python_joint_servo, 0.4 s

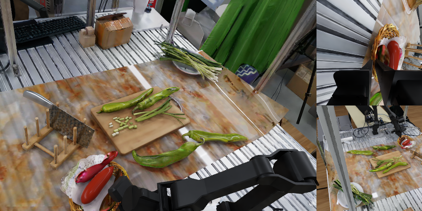R joints 60 81 33 -11 18 -57, 197 240 49, 50 27 -82, 76 30 57, 3. Camera -28 479 804, 48 -53 -69, -55 -80 23
arm.servo_j([1.056, 1.421, 0.578, -0.195, 0.309, -1.000])
arm.gripper.move(0.003)

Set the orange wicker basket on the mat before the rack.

arm.servo_j([1.054, 1.474, 0.546, -0.111, 0.308, -1.004])
arm.gripper.move(0.000)
